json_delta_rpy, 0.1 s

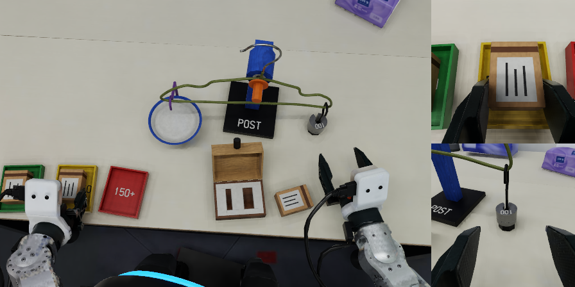R 348 -158 74, 88 43 -21, 44 -90 0, 58. L 167 289 28, 76 20 -62, 26 -97 0, 42. Camera 82 -9 712, 34 10 -94, 27 -96 0

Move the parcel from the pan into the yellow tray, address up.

{"right": {"grip": 0.71}, "left": {"grip": 0.48}}
